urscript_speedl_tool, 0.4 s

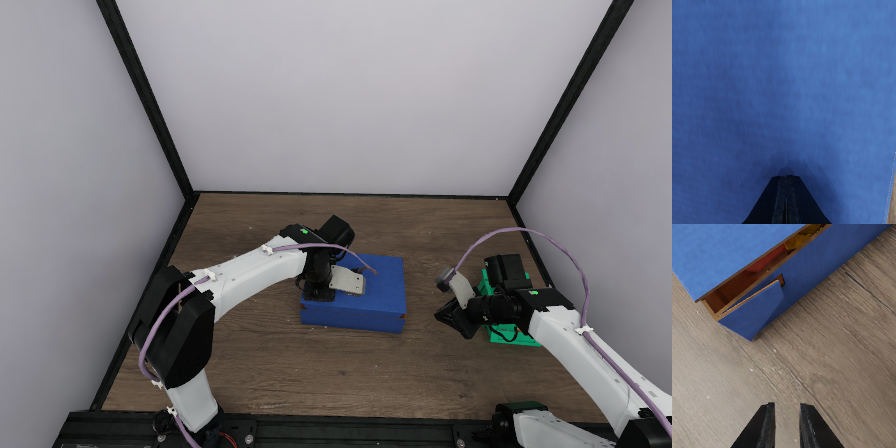R 252 693 360, -50 80 33, 68 13 72, 10. L -15 692 425, 13 96 24, -8 25 -97, 0. Camera 804, 1 73 68, 100 -1 0

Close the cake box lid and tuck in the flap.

speedl(in_tool([-0.002, -0.033, 0.020, 0.15, 0.22, -0.25]), a=5) # right
rq_move(231) # right
speedl(in_tool([0.000, -0.001, 0.000, 0.00, 0.00, 0.00]), a=5) # left
rq_move(255) # left
